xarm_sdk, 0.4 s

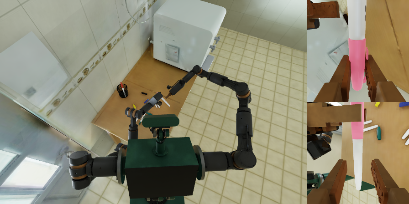R 476 -91 224, -34 67 -66, 67 -32 -67, 23. L 490 -33 219, 74 -50 -45, -13 56 -82, 12. Camera -119 46 1204, 49 -3 -87, -5 -100 1
right.set_servo_cartesian([476.1, -91.2, 224.3, -134.3, -19.7, 45.1])
right.set_gripper_position(276)
left.set_servo_cartesian([489.6, -32.8, 219.2, -119.0, 20.3, -135.0])
left.set_gripper_position(139)

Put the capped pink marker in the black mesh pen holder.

right.set_servo_cartesian([491.3, -118.1, 253.1, -143.7, -35.2, 64.6])
right.set_gripper_position(284)
left.set_servo_cartesian([489.6, -32.8, 219.3, -119.0, 20.3, -135.0])
left.set_gripper_position(0)
